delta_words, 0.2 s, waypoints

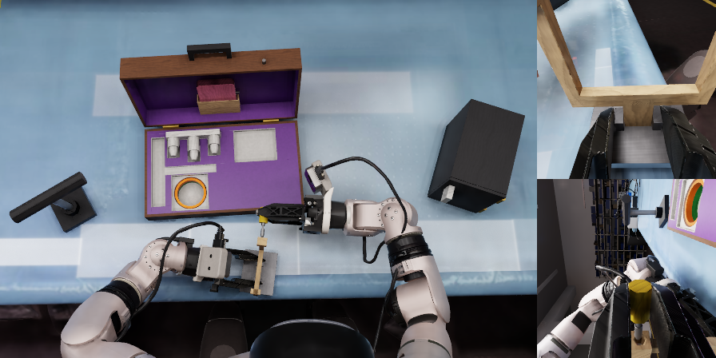R -8 832 172, -100 2 6, 2 100 4, 13. L -21 920 84, 92 37 -11, -12 0 -99, 34. Camera 940, 0 96 27, 100 0 0

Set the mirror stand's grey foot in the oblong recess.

R right 1 down 2 near 3 tipaway 0 close 13 L close 34
